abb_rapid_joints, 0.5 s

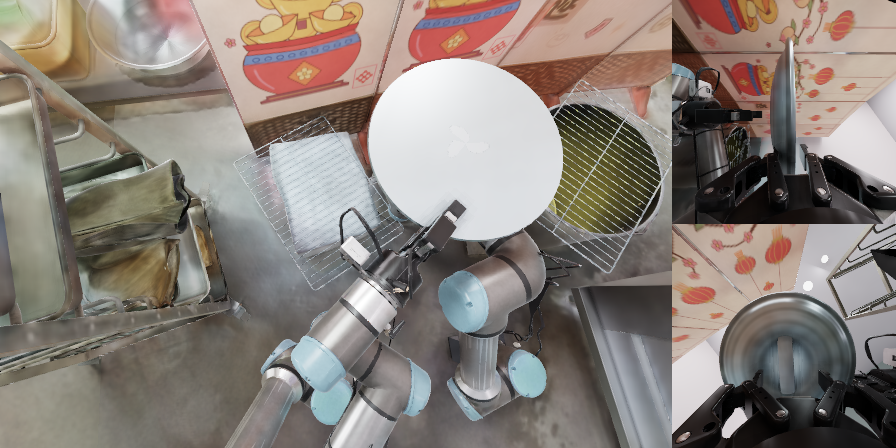R joints 108 -44 67 -293 -90 22, 499 24 776, 0 0 100, -64 77 0, 88. L joints 51 -121 118 -176 -101 90, 390 68 853, 64 -77 0, 0 0 100, 36. Camera 293 288 1302, 21 -8 -97, -11 -99 6
T_ROB_R: MoveAbsJ [108.0,-43.7,67.3,-293.2,-90.1,22.0], vmax, fine, tool0;
T_ROB_R: g_MoveTo 87.6;
T_ROB_L: MoveAbsJ [50.7,-121.5,118.0,-176.2,-100.7,90.2], vmax, fine, tool0;
T_ROB_L: g_MoveTo 35.5;

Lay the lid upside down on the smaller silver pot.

T_ROB_R: MoveAbsJ [100.4,-44.0,65.2,-283.8,-80.4,12.9], vmax, fine, tool0;
T_ROB_R: g_MoveTo 87.2;
T_ROB_L: MoveAbsJ [50.8,-121.4,117.7,-175.9,-100.9,90.2], vmax, fine, tool0;
T_ROB_L: g_MoveTo 0.0;
